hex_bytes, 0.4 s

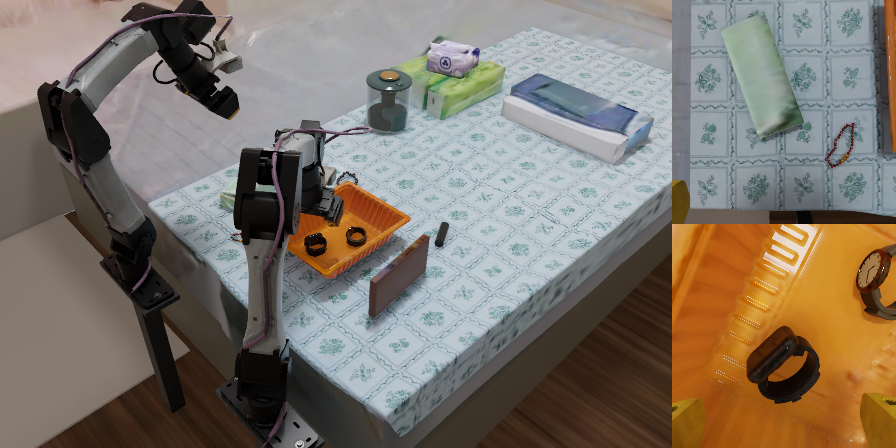R -51 850 1046, 9 96 26, 96 -1 -29, 70. L -257 644 1176, 34 89 31, 68 -1 -73, 94. Camera 943, 0 64 77, 100 0 0

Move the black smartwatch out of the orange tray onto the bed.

78D7FF9239B1802870422800800800800800800000
